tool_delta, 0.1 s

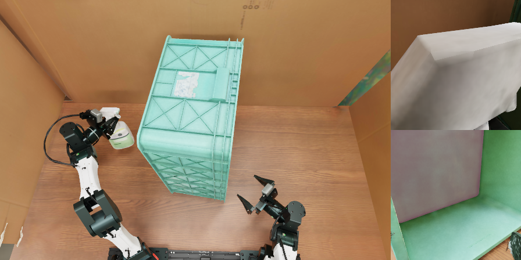R 183 952 225, -72 9 69, 69 0 72, 95. L -354 880 507, 59 10 80, 81 -8 -59, 39. Camera 1178, -2 90 44, 100 2 0

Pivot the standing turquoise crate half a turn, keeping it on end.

R500500500500500500501 L472493498503496514461
